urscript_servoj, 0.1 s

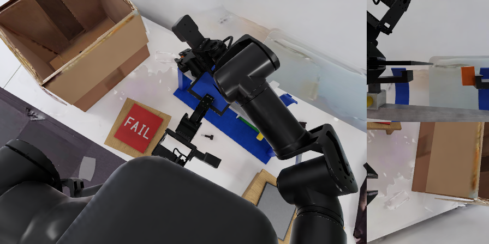R joints -55 -4 69 -80 -33 56 26, 460 191 271, 11 62 -77, 99 -17 0, 16. L joints 24 15 -44 -113 -94 41 4, 375 53 289, 100 -9 0, 0 1 -100, 5. Camera 159 20 966, 17 9 -98, 47 -88 0
servoj([-0.9635, -0.0718, 1.2058, -1.4046, -0.5711, 0.9833, 0.4514]) # right
rq_move(217) # right
servoj([0.4213, 0.2533, -0.7743, -1.9739, -1.6480, 0.7240, 0.0720]) # left
rq_move(243) # left

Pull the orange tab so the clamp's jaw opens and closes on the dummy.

servoj([-0.9658, -0.0722, 1.2084, -1.4041, -0.5752, 0.9731, 0.4546]) # right
rq_move(234) # right
rq_move(255) # left
